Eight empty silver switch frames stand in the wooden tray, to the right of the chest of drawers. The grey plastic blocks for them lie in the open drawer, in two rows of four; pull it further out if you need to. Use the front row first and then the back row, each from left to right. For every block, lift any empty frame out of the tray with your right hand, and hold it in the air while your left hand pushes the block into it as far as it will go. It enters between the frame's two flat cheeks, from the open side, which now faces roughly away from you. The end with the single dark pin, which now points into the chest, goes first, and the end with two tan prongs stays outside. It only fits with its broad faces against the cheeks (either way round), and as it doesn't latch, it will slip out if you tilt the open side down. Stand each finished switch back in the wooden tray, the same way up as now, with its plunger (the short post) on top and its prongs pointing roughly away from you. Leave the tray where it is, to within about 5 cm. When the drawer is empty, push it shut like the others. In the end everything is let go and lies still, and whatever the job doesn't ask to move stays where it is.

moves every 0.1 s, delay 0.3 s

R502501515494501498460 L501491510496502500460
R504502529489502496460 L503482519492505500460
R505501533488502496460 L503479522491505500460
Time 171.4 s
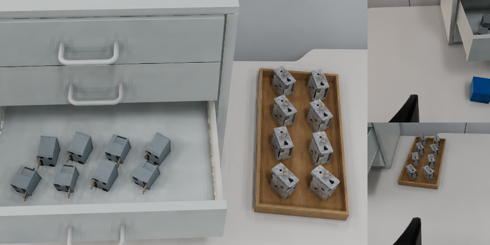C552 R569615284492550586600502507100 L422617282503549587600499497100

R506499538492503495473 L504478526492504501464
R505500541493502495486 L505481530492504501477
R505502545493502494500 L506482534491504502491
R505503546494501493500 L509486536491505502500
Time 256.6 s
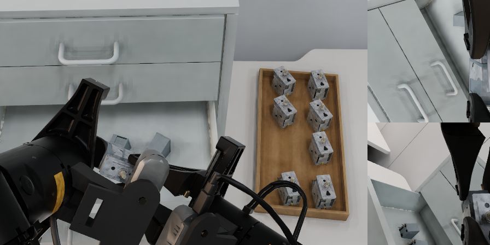C552 R485616328422505563544433560025 L476615332516571569457568441019

L505505501
L505505501
L505505500
L505505500
L505505500
L505505500
L505505501
L504505500
L503503500
L502503500
L502503500
L502502500
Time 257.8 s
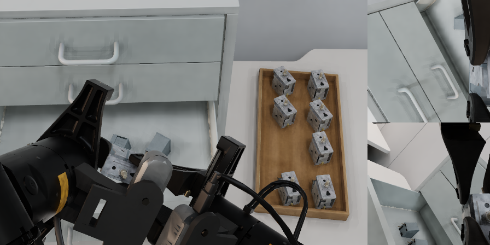C552 R485616328422505563544433560025 L477616332517571568456568441019

L502502500
L501502500
L501502500
L501502500
L501502500
L501502500
L501502500
L501502500500500501515
L501502500500500501515
L500501500500500500512
L499501500
R500498500 L498502500
R500498500 L497502500
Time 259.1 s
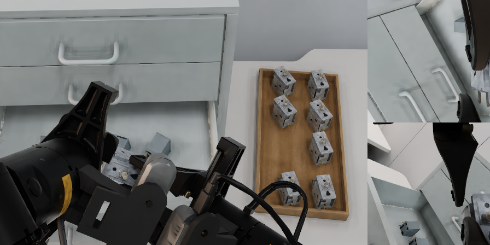C552 R485617328422505563544433560025 L478616332518571568456568441032

L490502500497501500500
R500498500 L484502500495503498500
R500498500 L479499501495504497500
L478494500497505495500
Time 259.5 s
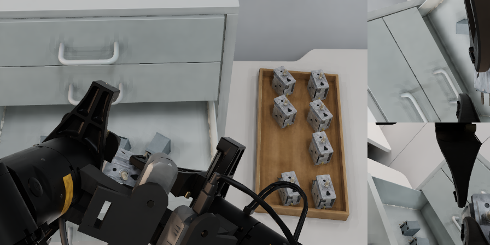C552 R485617328422506563544433560025 L478616332519571568456568442033

L484494499499503496500
L491496498
L495499498499500500473
L495500499499499500473
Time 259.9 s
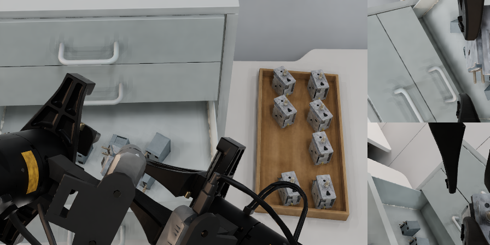C552 R485617328422506563544433560025 L474616333524573564455567441033

L495500498500499500486
L495499499
L495499499
L495499499
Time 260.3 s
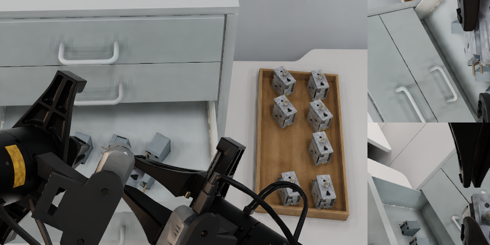C552 R485617328422506563544433560025 L473615333527573563456568441003

L495499499
L500502498
L505505498
L508507498
L510509498
L508510499
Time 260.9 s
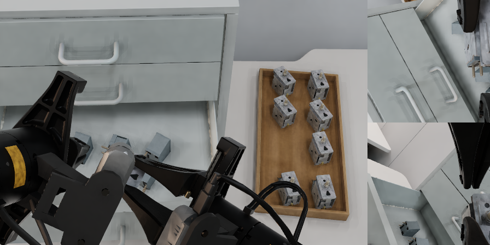C552 R485617328422505563544433560025 L473615333528572563456568441002

L507510499
L503507500
L501506499
L496503499
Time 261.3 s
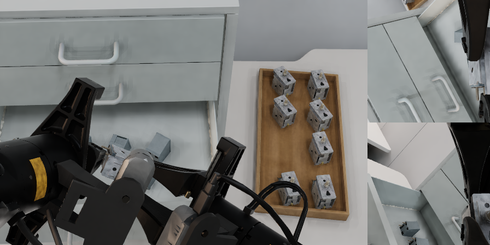C552 R485617328422505563544433560025 L477616332528572564457569442002

L493501500
L491500500
L489499500
L488497500
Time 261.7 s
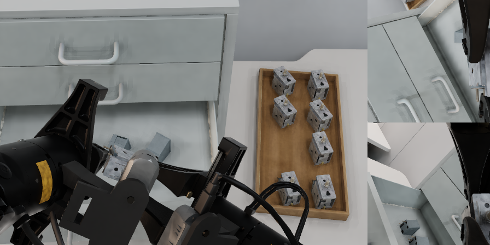C552 R485617328423506563544433560025 L478617332527572564457569442002

L487496499
L487495499
L489497498
L491499498
